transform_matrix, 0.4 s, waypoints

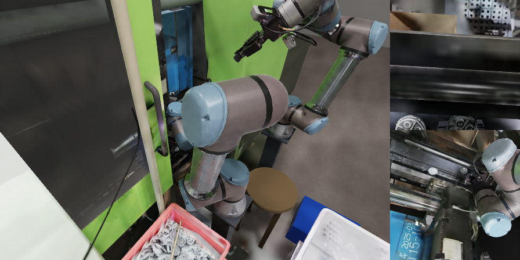R 146 103 519, 65 28 -71, -40 92 0, 38. L 362 284 24, 23 0 -97, -5 100 -1, 28. Camera -177 767 780, 47 -60 -64, -79 -62 0
right matrix: -0.648 -0.401 0.648 0.146 -0.287 0.916 0.280 0.103 -0.706 -0.004 -0.709 0.519; gripper: 0.038
left matrix: -0.973 -0.047 0.228 0.362 -0.047 0.999 0.002 0.284 -0.228 -0.009 -0.974 0.024; gripper: 0.028

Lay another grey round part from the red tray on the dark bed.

right matrix: -0.648 -0.402 0.647 0.146 -0.288 0.916 0.281 0.103 -0.705 -0.005 -0.709 0.519
left matrix: -0.973 -0.047 0.227 0.362 -0.047 0.999 0.002 0.284 -0.227 -0.008 -0.974 0.055; gripper: 0.039
